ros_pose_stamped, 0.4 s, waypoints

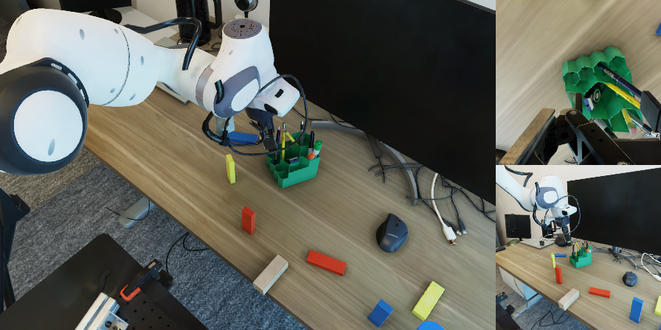R 735 145 154, 23 -6 -97, 65 76 11, 61. Camera 204 -279 887, 46 43 -78, 69 -73 0
pose: {position: {x: 0.7352, y: 0.1452, z: 0.1540}, orientation: {x: 0.350, y: 0.929, z: 0.012, w: 0.119}}
gripper: {position: 0.0608}

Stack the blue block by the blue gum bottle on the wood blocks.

pose: {position: {x: 0.6641, y: -0.0212, z: 0.1627}, orientation: {x: 0.185, y: 0.965, z: -0.029, w: 0.182}}
gripper: {position: 0.0598}
